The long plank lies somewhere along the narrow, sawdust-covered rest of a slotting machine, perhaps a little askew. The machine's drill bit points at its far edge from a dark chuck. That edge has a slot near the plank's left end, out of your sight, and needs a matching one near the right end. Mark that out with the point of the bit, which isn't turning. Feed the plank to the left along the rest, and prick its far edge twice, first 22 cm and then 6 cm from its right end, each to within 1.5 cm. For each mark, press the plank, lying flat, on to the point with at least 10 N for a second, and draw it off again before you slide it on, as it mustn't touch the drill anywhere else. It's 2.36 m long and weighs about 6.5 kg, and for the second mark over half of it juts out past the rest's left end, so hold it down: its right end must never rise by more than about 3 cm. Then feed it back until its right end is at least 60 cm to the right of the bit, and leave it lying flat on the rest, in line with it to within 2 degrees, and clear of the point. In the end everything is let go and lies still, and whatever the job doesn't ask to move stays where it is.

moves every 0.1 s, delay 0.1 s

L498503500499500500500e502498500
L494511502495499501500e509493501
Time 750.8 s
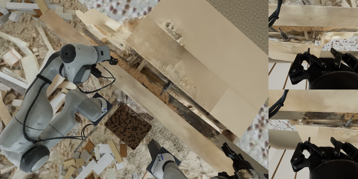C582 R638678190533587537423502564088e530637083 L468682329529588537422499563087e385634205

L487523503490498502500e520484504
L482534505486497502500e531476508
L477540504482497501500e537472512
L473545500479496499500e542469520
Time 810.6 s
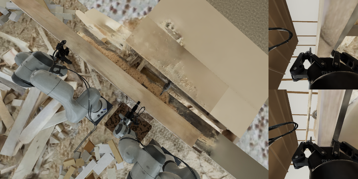C582 R515764260559503581499600497076e516652176 L343763402533502594501600497076e365657300

R499494501503499498500 L498496500
R499496500503500498500 L498498499
R500496500503501499500 L499498499
R500495500503501499500 L498497499
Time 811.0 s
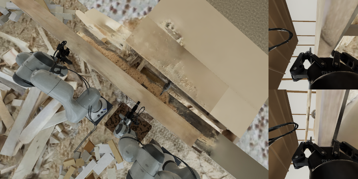C582 R515766260558502581499600498075e515654177 L342765402533501594501600498076e364659300

R499498500 L498499499
R499501500 L498502499
R499504499 L498505499
R499504499 L499505499
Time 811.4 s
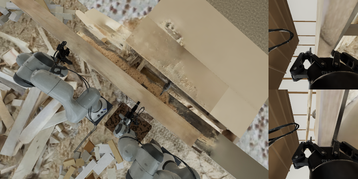C582 R515766260558501581500600499075e514655177 L342765401533500594501600500076e364660300

L500502499
hold
hold
hold
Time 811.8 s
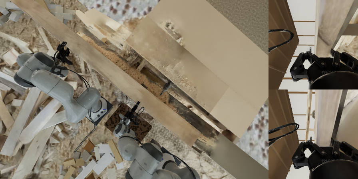C582 R515767260559501581500600500075e514656177 L342766401533500594501600500076e363661301

hold
hold
R501496501 L501496501
R502492503 L502492503
R502489502 L502490502
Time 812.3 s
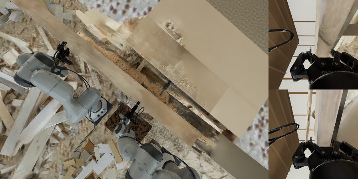C582 R515766260559500581500600500075e514655177 L342765401533500594501600500076e364660300

R501487500 L502489501
R501484500 L502486501
R501480500 L502483500
R501479500 L502481500
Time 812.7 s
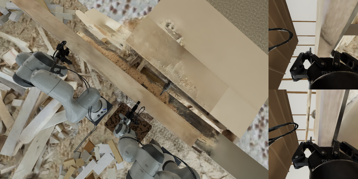C582 R515765260558503581498600498076e515653176 L342764402533502594500600498076e365658300

R501479500502500498500 L502482500
R500483500 L501486501
R500485501502500498500 L501488501
R499486502503500498500 L500489502
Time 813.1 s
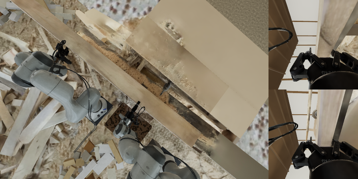C582 R515763260558503581499600497076e516651176 L342762402533502594500600497076e365657300

R499486502503500498500 L499489502
R498486503503500498500 L498489503
R497485504503500498500 L497488504
R496485505503500498500 L496488505
R495485506503500499500 L495488506
R493485507503500499500 L493488507
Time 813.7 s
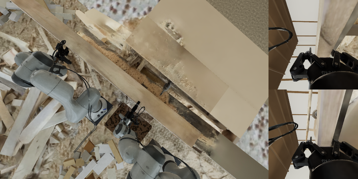C582 R515763260559503581499600497076e515652176 L342762402534503594501600497076e365657300

R492485508503500499500 L492488508
R492485509503500499500 L491488508
R492485509503499498500 L492488508
R492484509503499498500 L492487507
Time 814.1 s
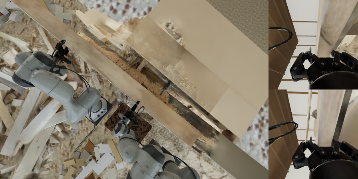C582 R513763261559503581499600497076e515653176 L341762403534502594501600497076e365658300

R492484509503499499500 L491487508
R492484509503499499500 L491487508
R491485510503499499500 L491488508
R492485509503500499500 L491488507
